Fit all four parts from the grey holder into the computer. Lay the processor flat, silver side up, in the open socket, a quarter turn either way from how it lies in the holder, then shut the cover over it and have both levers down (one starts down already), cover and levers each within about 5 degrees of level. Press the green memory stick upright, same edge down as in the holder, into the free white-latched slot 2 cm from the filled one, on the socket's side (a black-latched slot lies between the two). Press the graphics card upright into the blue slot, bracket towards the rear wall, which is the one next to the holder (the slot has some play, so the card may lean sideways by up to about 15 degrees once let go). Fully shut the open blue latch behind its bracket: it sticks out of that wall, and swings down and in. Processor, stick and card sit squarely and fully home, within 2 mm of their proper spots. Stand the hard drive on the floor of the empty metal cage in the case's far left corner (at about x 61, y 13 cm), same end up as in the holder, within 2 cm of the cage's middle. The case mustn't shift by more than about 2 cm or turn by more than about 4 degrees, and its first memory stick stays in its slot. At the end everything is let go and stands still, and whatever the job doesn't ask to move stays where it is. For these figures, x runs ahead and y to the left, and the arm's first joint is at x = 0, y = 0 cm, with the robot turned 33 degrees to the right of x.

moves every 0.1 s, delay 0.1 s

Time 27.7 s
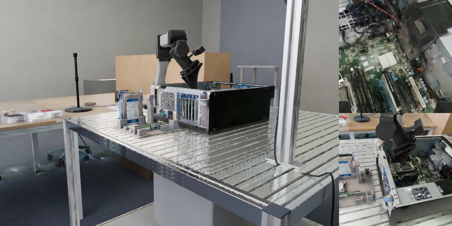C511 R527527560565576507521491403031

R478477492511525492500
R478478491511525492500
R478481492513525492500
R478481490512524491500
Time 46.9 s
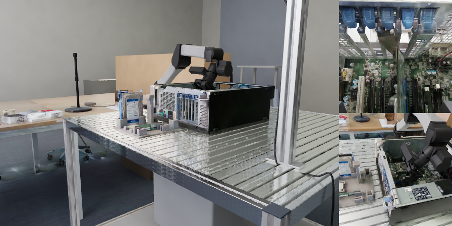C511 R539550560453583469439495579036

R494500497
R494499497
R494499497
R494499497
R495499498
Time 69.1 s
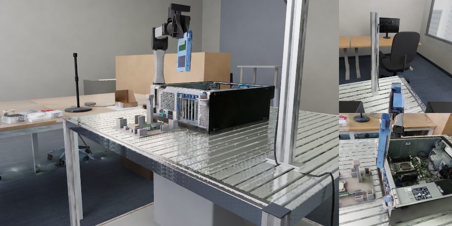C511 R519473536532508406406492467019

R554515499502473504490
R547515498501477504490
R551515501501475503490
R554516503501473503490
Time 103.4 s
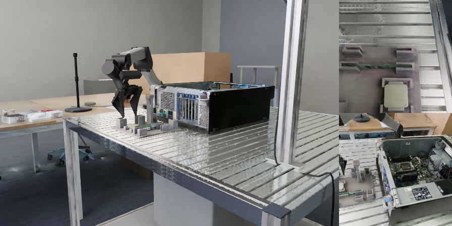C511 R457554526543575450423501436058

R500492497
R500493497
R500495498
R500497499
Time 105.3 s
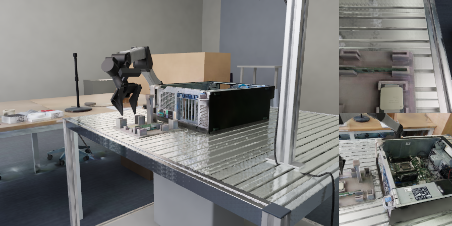C511 R456552523542574447423498437058

R517532489504498500500
R516534490504498500500
R514532492504498500500
R511526493503499500500
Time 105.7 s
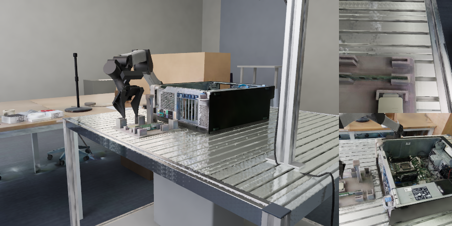C511 R459555520543573447424498435058

R508523495
R507524496
R507525498503500500500
R508529501505499500500
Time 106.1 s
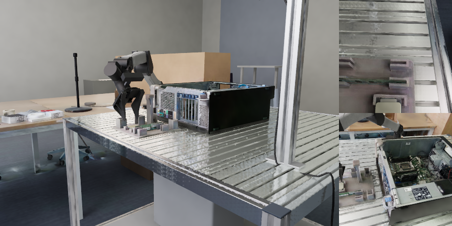C511 R459556518543572446424497435058

R508533504506499500500
R509533504506499500500
R509531505506499500500
R509530506507499500500
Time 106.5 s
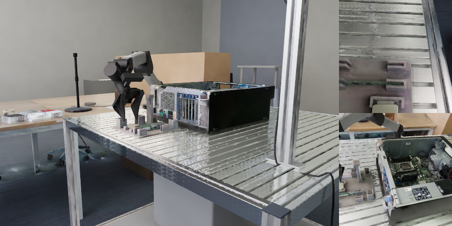C511 R459557517542572445424496436058

R509528506507499500500
R509527505506499500500
R509527505506499500500
R507525505506499500500
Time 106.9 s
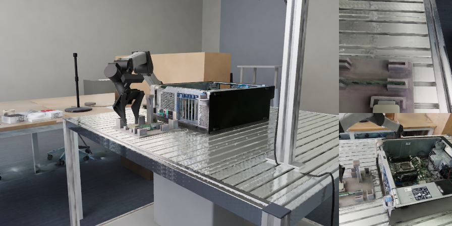C511 R460559517543572446424497435058

R504519504504500500500
R500510503
R498500501
R498495498
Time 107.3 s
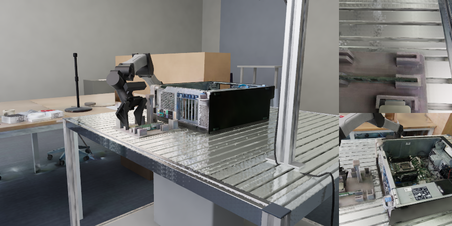C511 R462566519543575450424500435058

R498494498
R498495498
R499495499
R499495499
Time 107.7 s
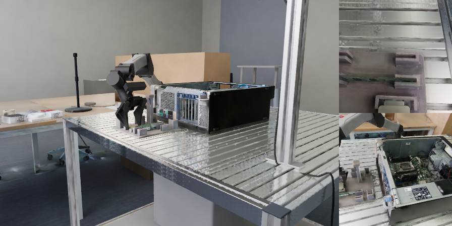C511 R462566519543575450424500435058

R499496500
R499496500
R499495500
R499495499
R499495499
R500495499500500500478
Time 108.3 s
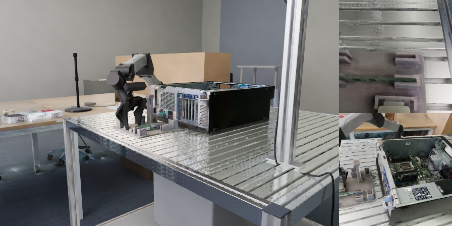C511 R462566518543575450424500435058

R500495499500500500478
R500495498499500500492
R499495497498500500494
R499495497498500500494
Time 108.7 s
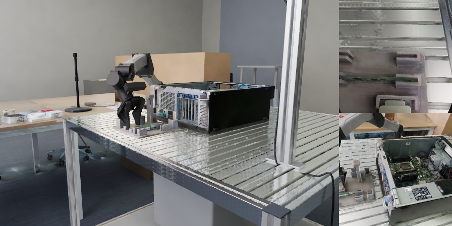C511 R462566519543575451424501435042

R500496497499500500494
R500495497499500500504
R499496498
hold
R501504502
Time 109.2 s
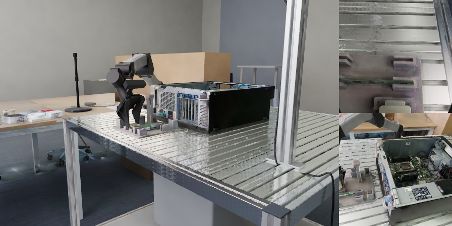C511 R461564518543575449424499435042

R501504502
R501504502
R501504502
R501504502
R501504502
R501504502
R501504502
R501504502
R501503501
R501493502
R501482502
R499460500498504501500
R496443497495509502500
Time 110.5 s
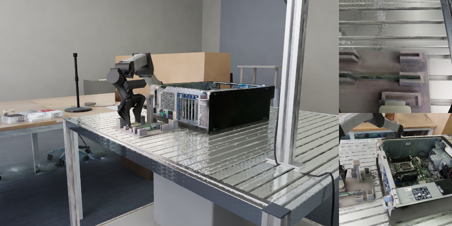C511 R462562521544576452424503435042

R500432505497515502500
R503415508496519503500
R504426505495515504500
R514433510496517504500
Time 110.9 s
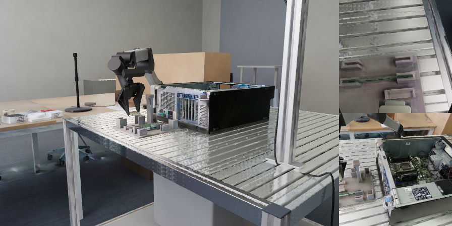C511 R462548522537577447416503446042

R522445517501520503500
R530452526504524502500
R535449529504526502500
R532452531503526502500
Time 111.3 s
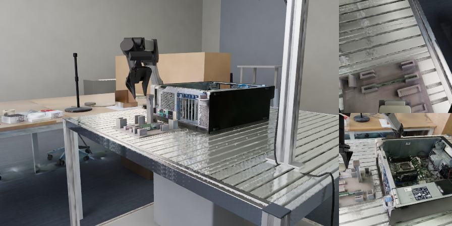C511 R470534528526579445408503461042

R527458530502525503500
R521468528502523502500
R519476529503523502500
R521479531503522502500
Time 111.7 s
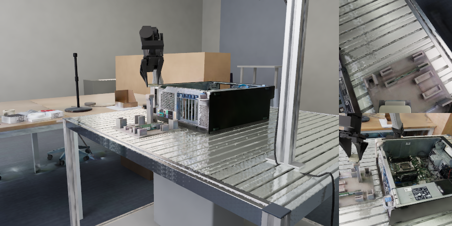C511 R482523537514582445402503480042

R522479531502521502500
R524477531500521501500
R523478532499522501500
R522480533499522501500
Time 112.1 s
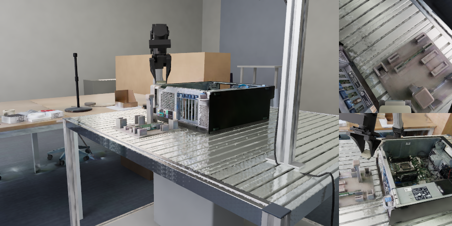C511 R492521547503586449400503498042

R522483533498522501500
R522487533498522501500
R521489532498522501500
R521492531497522501500
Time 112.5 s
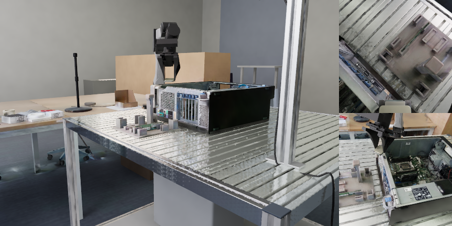C511 R501519558493588453401501516042

R521495530495523501500
R518497528495522501500
R517501527494523501500
R517505526493523502500
